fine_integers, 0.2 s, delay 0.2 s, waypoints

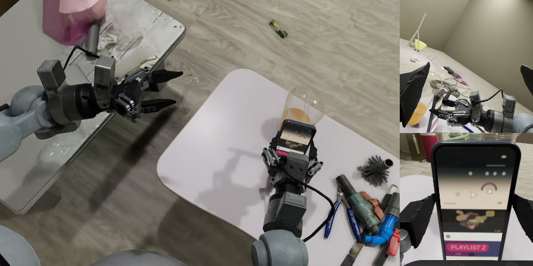R 537 28 64, 90 33 -30, 35 -94 0, 76. L 402 250 272, 59 -77 23, -76 -44 47, 92. Camera 134 11 930, 31 22 -93, 58 -82 0
53737,2796,6370,-23375,-4159,-17205,7553,40234,24989,27174,14607,-3017,14297,9202

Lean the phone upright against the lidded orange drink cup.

53628,2769,6117,-23438,-4131,-17128,9220,40269,24989,27180,14605,-3005,14292,9220
